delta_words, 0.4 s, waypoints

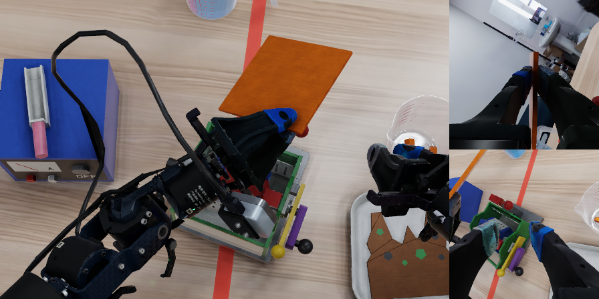R 169 703 242, -44 55 71, 87 47 18, 28. L 71 692 276, 83 -20 53, 40 87 -30, 4. Camera 913, 0 94 33, 100 0 0

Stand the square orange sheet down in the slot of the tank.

R left 10 up 21 away 38 tipnear 10 cw 11 tipleft 20 open 1 L left 1 up 1 away 1 tipaway 0 close 4
